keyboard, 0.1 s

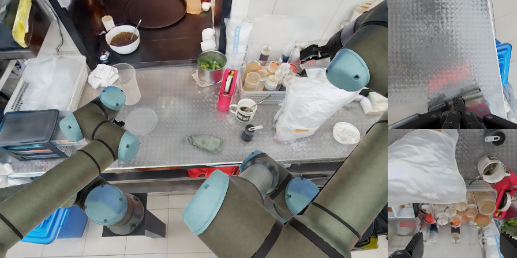R 372 501 523, -1 87 50, -100 0 -2, 88. L -433 781 423, -57 82 4, -31 -17 -93, 0. Camera 920, -2 87 49, 100 2 0

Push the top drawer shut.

L> a5 f1 s1 k1 e1 j1
